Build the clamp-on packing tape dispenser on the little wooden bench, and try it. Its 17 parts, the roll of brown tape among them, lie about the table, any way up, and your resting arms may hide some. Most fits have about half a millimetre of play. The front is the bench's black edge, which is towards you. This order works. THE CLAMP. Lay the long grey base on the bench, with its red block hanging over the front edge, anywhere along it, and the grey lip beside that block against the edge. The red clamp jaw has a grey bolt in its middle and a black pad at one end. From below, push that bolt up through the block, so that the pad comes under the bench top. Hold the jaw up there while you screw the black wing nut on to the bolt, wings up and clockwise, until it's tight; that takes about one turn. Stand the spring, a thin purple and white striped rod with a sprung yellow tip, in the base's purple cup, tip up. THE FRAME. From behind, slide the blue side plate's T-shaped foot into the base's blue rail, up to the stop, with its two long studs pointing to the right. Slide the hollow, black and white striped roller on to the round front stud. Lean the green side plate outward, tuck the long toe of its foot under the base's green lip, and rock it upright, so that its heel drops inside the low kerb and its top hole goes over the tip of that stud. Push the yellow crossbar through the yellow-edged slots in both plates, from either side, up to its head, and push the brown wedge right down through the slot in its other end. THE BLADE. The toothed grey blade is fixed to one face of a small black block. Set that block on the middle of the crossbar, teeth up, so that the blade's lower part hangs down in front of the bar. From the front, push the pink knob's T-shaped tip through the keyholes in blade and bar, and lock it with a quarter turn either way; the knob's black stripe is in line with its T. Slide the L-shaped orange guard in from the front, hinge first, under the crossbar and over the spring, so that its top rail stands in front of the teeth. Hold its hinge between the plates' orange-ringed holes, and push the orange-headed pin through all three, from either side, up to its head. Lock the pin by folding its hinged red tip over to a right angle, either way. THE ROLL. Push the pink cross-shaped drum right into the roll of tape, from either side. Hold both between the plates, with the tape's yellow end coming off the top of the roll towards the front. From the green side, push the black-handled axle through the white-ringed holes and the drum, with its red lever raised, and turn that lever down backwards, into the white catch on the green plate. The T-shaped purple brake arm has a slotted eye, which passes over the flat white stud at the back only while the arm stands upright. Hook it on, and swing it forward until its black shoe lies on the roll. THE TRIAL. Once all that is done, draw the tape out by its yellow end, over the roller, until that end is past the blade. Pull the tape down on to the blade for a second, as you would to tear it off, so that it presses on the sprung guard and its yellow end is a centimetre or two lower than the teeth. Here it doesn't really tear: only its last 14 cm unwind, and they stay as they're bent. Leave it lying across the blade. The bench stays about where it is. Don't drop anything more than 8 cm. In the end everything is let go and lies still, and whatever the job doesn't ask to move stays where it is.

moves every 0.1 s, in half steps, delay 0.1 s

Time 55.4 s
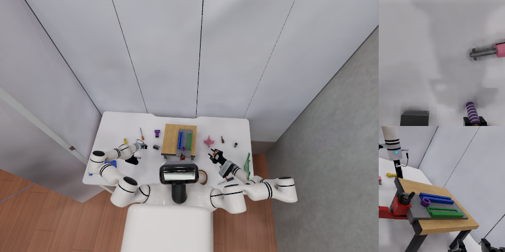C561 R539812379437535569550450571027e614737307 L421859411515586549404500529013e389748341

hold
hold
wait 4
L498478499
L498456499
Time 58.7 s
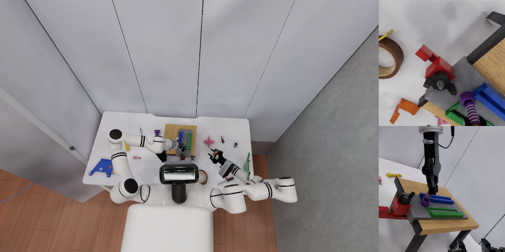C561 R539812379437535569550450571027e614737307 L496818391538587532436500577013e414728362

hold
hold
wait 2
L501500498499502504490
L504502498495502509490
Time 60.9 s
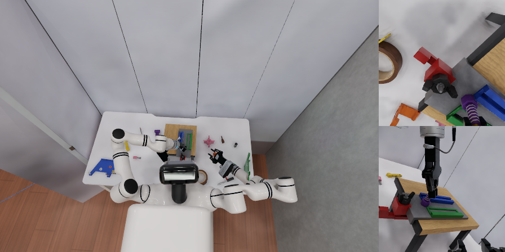C561 R539812379437535569550450571027e614737307 L497821391536588530437498578013e417729363

L500516500
L500514500
L500508500
L500500500
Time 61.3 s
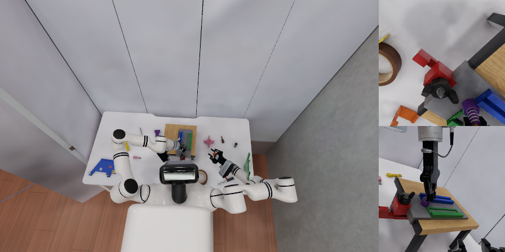C561 R539812379437535569550450571027e614737307 L497823391536588531437499578013e418730363

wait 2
L498498499
hold
L498498499500500500515
L498498499500500500515
L500498500500500500512
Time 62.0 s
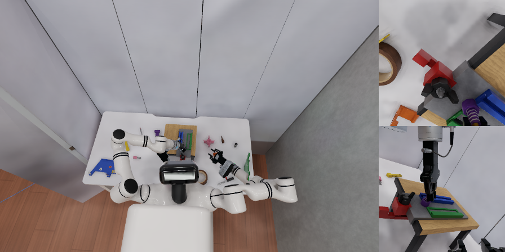C561 R539812379437535569550450571027e614737307 L496822391536588531437499578025e417730363

hold
hold
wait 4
L491480492
L483460486
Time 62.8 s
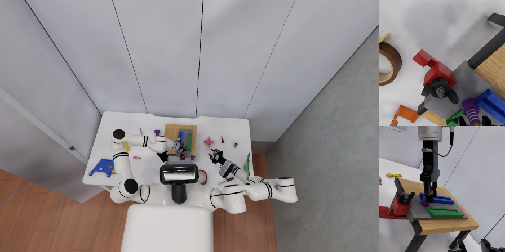C561 R539812379437535569550450571027e614737307 L496821390536588530437499578027e416728362

L461442478
L442434472
L402460467500500506500
L371490465501500508500
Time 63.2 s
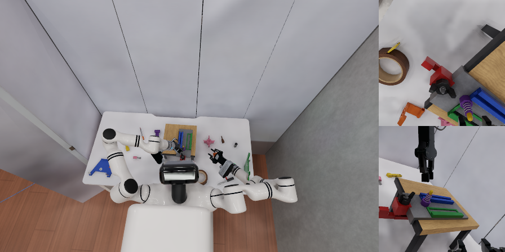C561 R539812379437535569550450571027e614737307 L482810382535589529439498580027e403718354

L357512461499500507500
L360520461499500507500
L359528460498498509500
L361532457498498509500
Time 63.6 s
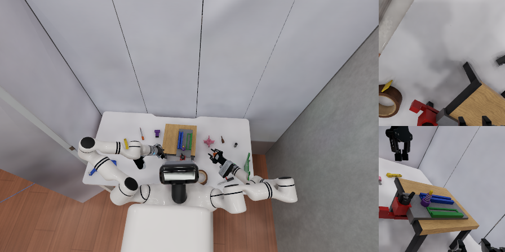C561 R539812379437535569550450571027e614737307 L458814374532591528442495582027e389711340

L364534454498500512500
L366538451497502513500
L371540449497504513500
L371540449497504516500
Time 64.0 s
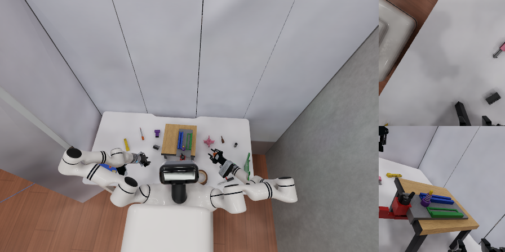C561 R539812379437535569550450571027e614737307 L428823362524594525448491585027e381704324

L373544446498510522500
L376546446498516524500
L380548441500526531500
L383548441499534538500
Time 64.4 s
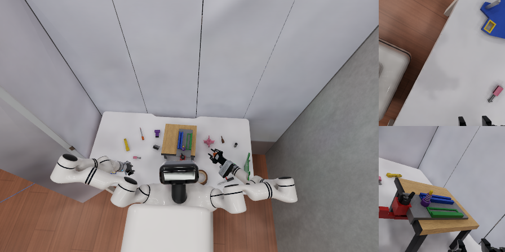C561 R539812379437535569550450571027e614737307 L407830354511597523463482591027e379704317

L388554432499546548500
L395550438502554554500
L415546442502562557500
L429540454504566561500
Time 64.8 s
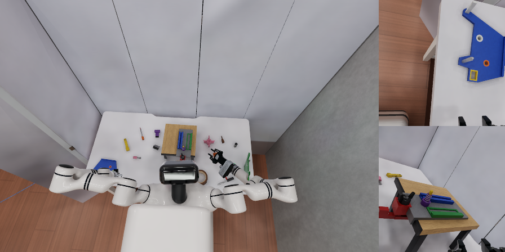C561 R539812379437535569550450571027e614737307 L383839343480594527511475596027e374716309

L452532473508568559500e484622432
L466528482511568559500e497622419
L472526484510556553500
L485524496510552547500
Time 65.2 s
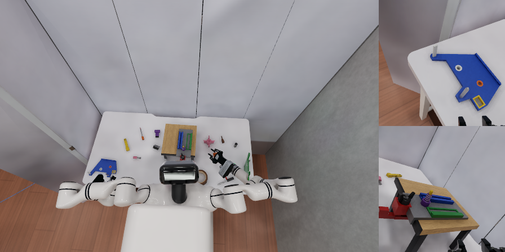C561 R539812379437535569550450571027e614737307 L372844341459575551570490571027e373738297

L487528515509538533500
L486536520505522519500
L485534527504510508500
L489532525
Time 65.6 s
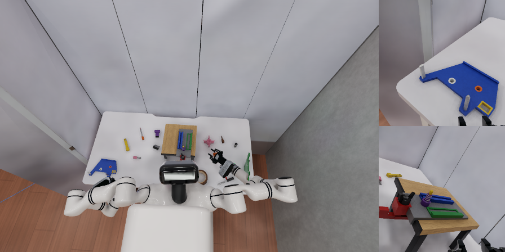C561 R539812379437535569550450571027e614737307 L368849344457568560580497560027e375748294

L496518515
L502508504
L503504500
hold
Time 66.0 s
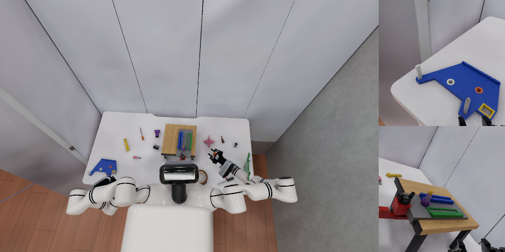C561 R539812379437535569550450571027e614737307 L367852346457568560580497560027e376750297

hold
L491512511
L482522524
L478528536
L477532540
L480528533
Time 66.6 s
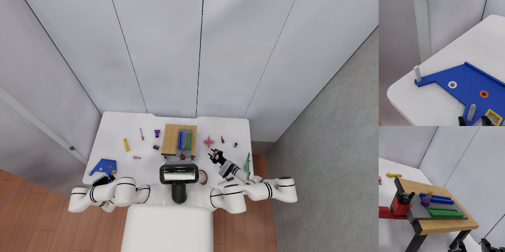C561 R539812379437535569550450571027e614737307 L362857352457568560580497560027e376752299

L487524525
L493518515
L497512510
L499506504
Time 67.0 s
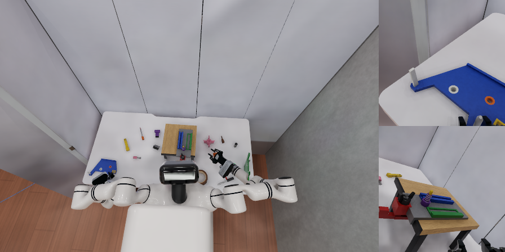C561 R539812379437535569550450571027e614737307 L360861356457568560580497560027e377754302

hold
hold
hold
L502502501498500499472
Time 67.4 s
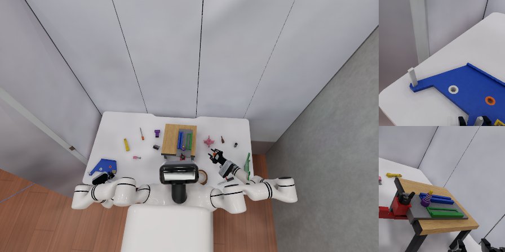C561 R539812379437535569550450571027e614737307 L360861356457568560580497560027e377755302

L500502500498500499472
L499498502500500500485
L500498500500500500493
L500498500500500500493
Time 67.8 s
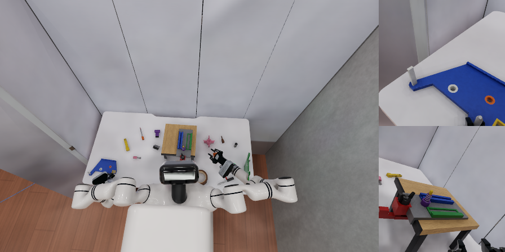C561 R539812379437535569550450571027e614737307 L361861356458568560580497560008e377754302

L500498500500500500493
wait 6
L500478500
L500458500
L499432507491506511493
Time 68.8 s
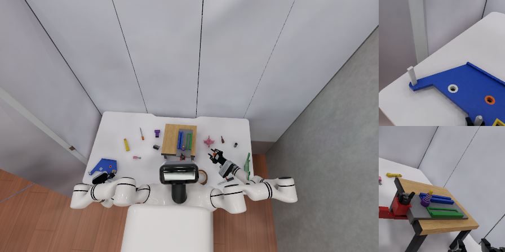C561 R539812379437535569550450571027e614737307 L361857356458568560580496560008e376750304

L503418513480514520493
L520422538466526534493
L533432551450534550493
L554444561448534550493
